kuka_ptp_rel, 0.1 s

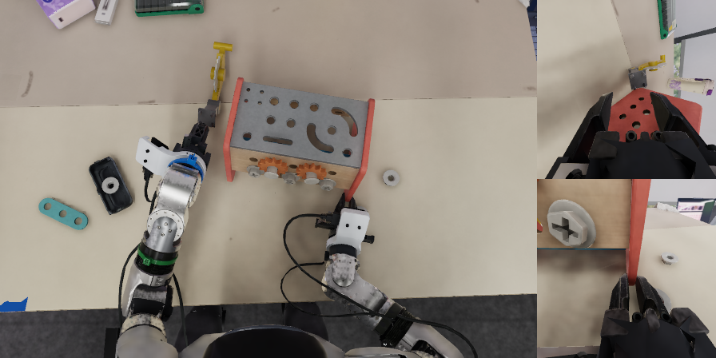R joints -3 -46 42 -22 43 -3 -58, 282 -170 23, 93 -19 -32, -20 -98 0, 11. L joints -35 16 -9 -11 -101 0 75, 383 109 91, 74 -7 -67, 61 -32 72, 53. Camera 103 -6 847, 26 -1 -97, -2 -100 1

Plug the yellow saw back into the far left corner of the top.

R: GRIP(0.0)
L: PTP_REL {A1 -1.20, A2 -3.00, A3 2.94, A4 2.22, A5 1.43, A6 1.79, A7 0.44}
L: GRIP(53.4)
